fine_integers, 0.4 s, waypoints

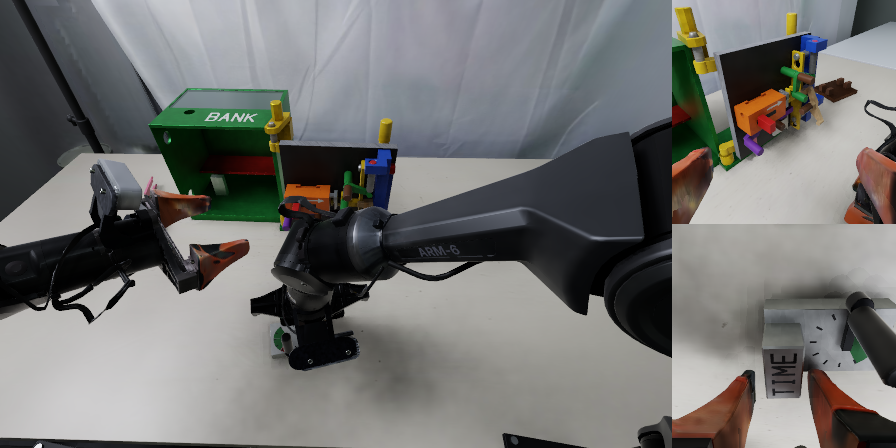R 235 27 36, 26 6 -96, -16 99 2, 38. L 278 146 195, 62 -73 -27, -76 -64 -2, 99. Camera -14 -12 481, 72 0 -70, 0 -100 0
23515,2674,3624,-2281,28612,535,3790,27793,14555,19531,19588,-9271,15043,9934

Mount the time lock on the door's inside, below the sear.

23046,2514,3326,-2447,28678,277,3728,27779,14548,19503,19587,-9271,15044,9937
